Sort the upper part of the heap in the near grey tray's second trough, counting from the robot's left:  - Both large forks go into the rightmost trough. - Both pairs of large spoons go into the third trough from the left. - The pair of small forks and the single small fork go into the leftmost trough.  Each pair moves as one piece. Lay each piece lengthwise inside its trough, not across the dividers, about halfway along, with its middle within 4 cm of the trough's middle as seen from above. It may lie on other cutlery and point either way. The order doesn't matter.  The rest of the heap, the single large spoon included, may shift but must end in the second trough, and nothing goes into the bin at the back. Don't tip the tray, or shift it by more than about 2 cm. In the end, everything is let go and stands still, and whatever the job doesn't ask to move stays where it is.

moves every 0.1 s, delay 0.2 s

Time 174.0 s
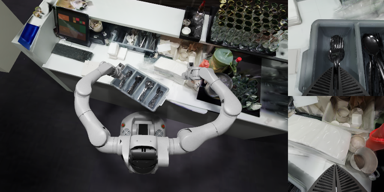C568 R588798414501591542600501496000e616707305 L451829429521593529583499444009e412699341

L500505501
L500505501
L500505501
L500504501
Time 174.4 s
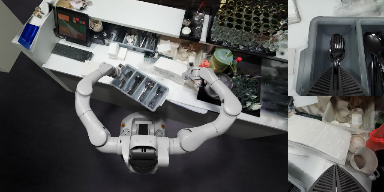C568 R588798414501591542600501496000e616707305 L451832429521593529583499444009e413700342

L499501501
hold
hold
hold
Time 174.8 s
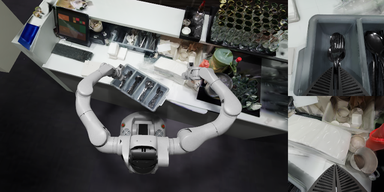C568 R588798414501591542600501496000e616707305 L451833429521593529583499444009e413701342

hold
L500499501500499500514
L500499500500499500510
L500499500500500500505
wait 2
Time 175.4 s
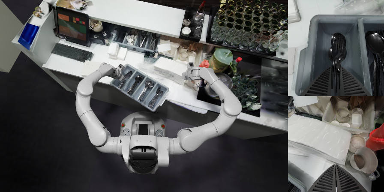C568 R588798414501591542600501496000e616707305 L451833429521593529583499444018e413701342

hold
L502478499
L503457499
L516455496498499502500
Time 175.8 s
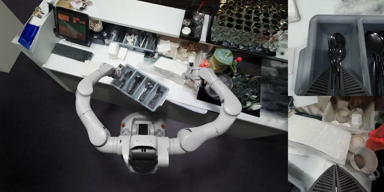C568 R588798414501591542600501496000e616707305 L451832429521593529583499444018e413700342

L530464492496498505500
L538481488496500506500
L536494489496500506500e526501509
L534500488496500505500e527506509
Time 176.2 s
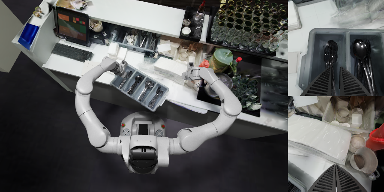C568 R588798414501591542600501496000e616707305 L459817427517595527584501445018e417692341

L532507484495499506500
L533503487496499506500
L532501489497500505500
L522501491497501503500
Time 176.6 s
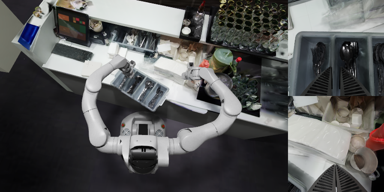C568 R588798414501591542600501496000e616707305 L472816423509597523585505447018e429693344

L516506493497501502500
L514510493
L514511492498500501500
L509509494e518503500
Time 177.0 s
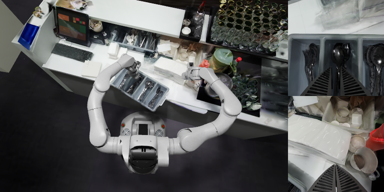C568 R588798414501591542600501496000e616707305 L480817421504598520584507446018e440694346

L508507495499500502500e517501500
L511500500
L508503497
L505505495498499500500
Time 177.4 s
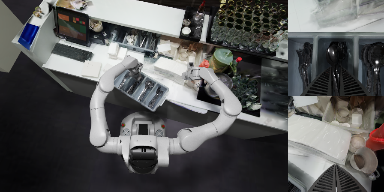C568 R588798414501591542600501496000e616707305 L483820419502598519584509446018e445695346

L506505496e514503499
L507505495498500501500
L507500500
L504500498
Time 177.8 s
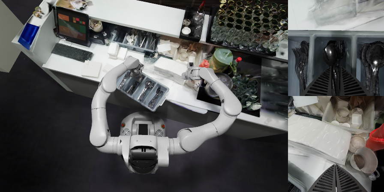C568 R588798414501591542600501496000e616707305 L484822418501598518584509447018e449696345

L500502496
L500502496
L500502496
L500502496
L500502496
L500502496
L500502496
L500501497
hold
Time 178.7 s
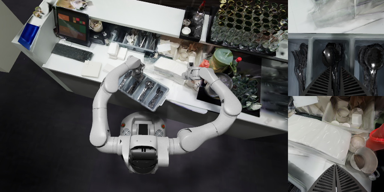C568 R588798414501591542600501496000e616707305 L486822418501598518584509447018e451697345

hold
hold
L500507501
L501513502500499500500
L501514502
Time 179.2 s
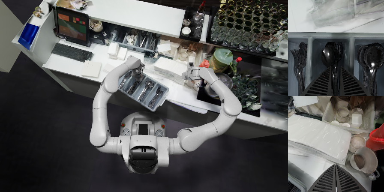C568 R588798414501591542600501496000e616707305 L486822418501598518584509447018e451697345

L501511503501498499500
L501508505
L501506504e507505499
L501505504e509505499
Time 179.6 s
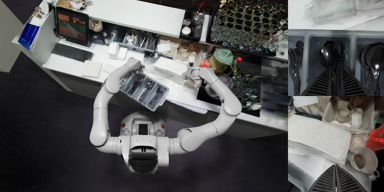C568 R588798414501591542600501496000e616707305 L486828418501598517585508448018e453700345

L506502505
L505503505501499499500
L503504504
L502503503
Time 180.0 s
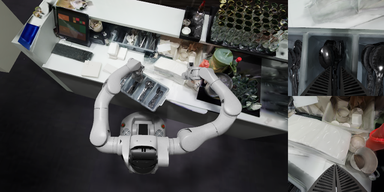C568 R588798414501591542600501496000e616707305 L486830418501598517585509449018e454701345

L502501502
L502501502
L502501502
L502501502
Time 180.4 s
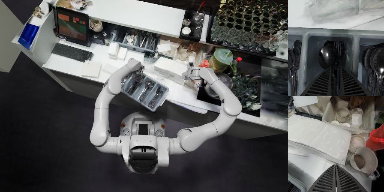C568 R588798414501591542600501496000e616707305 L486830419501598517586508450018e455702345

L502501502
L502501502
L502501502
L502501501
L502501501
L502500501
L502500501
L502501501
L502501501500500500495
L502500501500500500495
L502500500500500500493
L502501500500500499494
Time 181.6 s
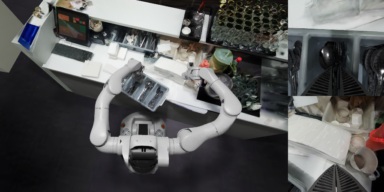C568 R588798414501591542600501496000e616707305 L486830419501598518586509450014e456703345

L502501500500500499495
L502500499500500499495
L502500499500500500495
L502500499499500500495
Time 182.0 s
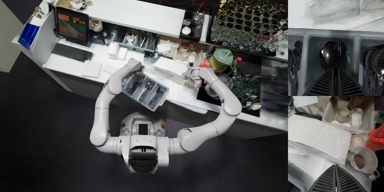C568 R588798414501591542600501496000e616707305 L486830419500598518586509450006e456703345

L504498499499500499505
L504496499
L503491499502501498500
L504487498503501496500
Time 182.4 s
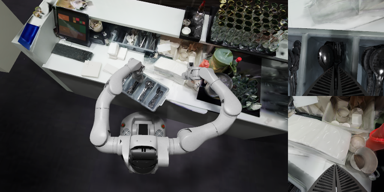C568 R588798414501591542600501496000e616707305 L486830419501599517586508450006e455702345

L503478501506500492500
L500472504508500490500
L500471508508501489500
L501473511507501489500
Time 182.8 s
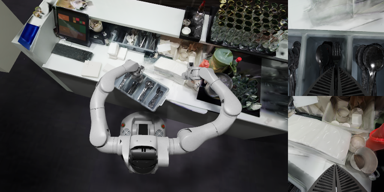C568 R588798414501591542600501496000e616707305 L488826416508597521586504449006e443696346

L504481514504500493500
L505489516502500497500
L506493515
L505496511
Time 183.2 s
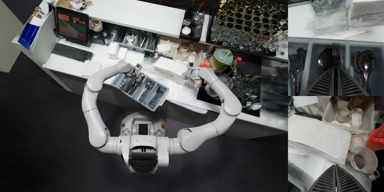C568 R588798414501591542600501496000e616707305 L488818420519594527585497448005e430690344

L505497509
L504497508
L504497507
L503497507
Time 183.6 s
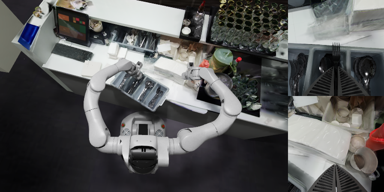C568 R588798414501591542600501496000e616707305 L490816423520594527585497448005e434691345

L503497507
L503497506
L503498504
L502499503
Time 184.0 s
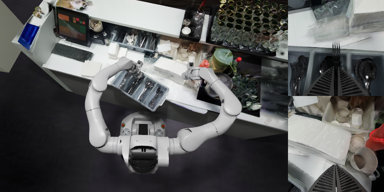C568 R588798414501591542600501496000e616707305 L491816425520594527585497448005e436691345

L501499502
L501498502
L501498502
L501498502
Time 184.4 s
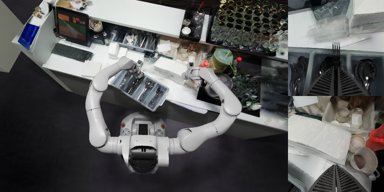C568 R588798414501591542600501496000e616707305 L491816426520594528585497448005e436691345

L501498502
L501498502
L501499501
L501499501
L501499502
L501499502
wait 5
L485499503501500500500
L471498505503501500500
L463497507503501499500
L477496505
L477497506502500499500e477501495
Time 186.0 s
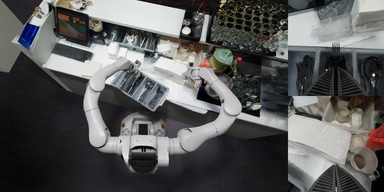C568 R588798414501591542600501496000e616707305 L484816427520594529584499446005e432691344

L470497507503501498500e471502493
L461501504502500498500
L476500504
L479497506502500499500
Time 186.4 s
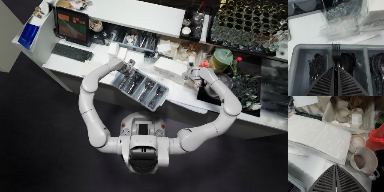C568 R588798414501591542600501496000e616707305 L473815430522592531583499445005e422691343

L471497507503502499500
L463497508504501498500
L478497505
L483509504
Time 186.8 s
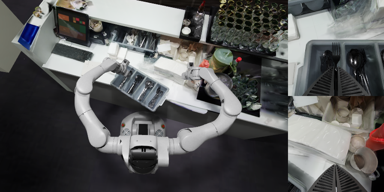C568 R588798414501591542600501496000e616707305 L462815432524591534582500443005e415691340

L482520504502501499500
L477525504e487520498
L487514502e491514499
L494517498
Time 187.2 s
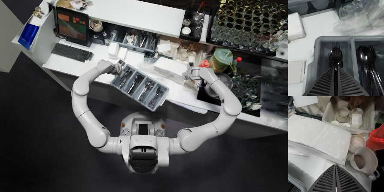C568 R588798414501591542600501496000e616707305 L454819435525590536582500442005e410693339

L498518499
L500518500
L500515500
L500512500
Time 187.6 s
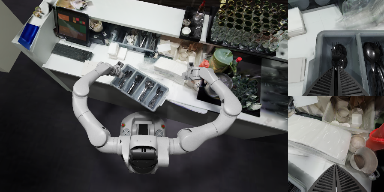C568 R588798414501591542600501496000e616707305 L452825435525590536582500443005e409698340

L500510501
L500508501
L500507501
L500506501
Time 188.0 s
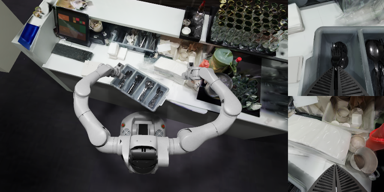C568 R588798414501591542600501496000e616707305 L452830435526590536582500443005e410701341

L500506501
L500506501
L500504500
L500502500
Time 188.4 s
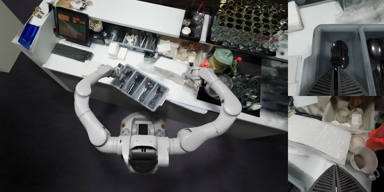C568 R588798414501591542600501496000e616707305 L452832435526590536582500443005e410702341

hold
hold
hold
hold
hold
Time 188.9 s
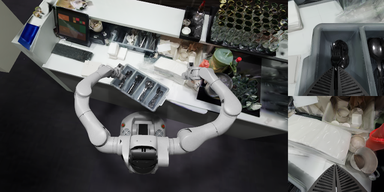C568 R588798414501591542600501496000e616707305 L452833435526590536582500443005e411703341

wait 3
L500500500500500500518
L500500500500500500518
L500500500500500500511
hold
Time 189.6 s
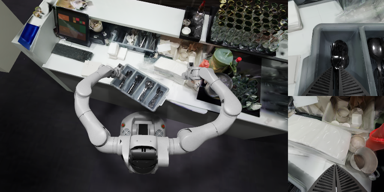C568 R588798414501591542600501496000e616707305 L452833435526590536582500443016e411703341

hold
hold
hold
L500477500
